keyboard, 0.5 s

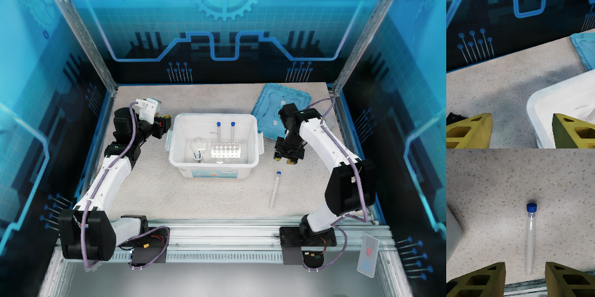R 225 827 422, -7 100 -5, 95 5 -29, 27. L -223 708 545, 39 36 85, 91 0 -42, 43. Camera 959, 0 87 50, 100 0 0

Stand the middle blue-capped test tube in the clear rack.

R> f33 w1 k4 l1 x1 L> x1
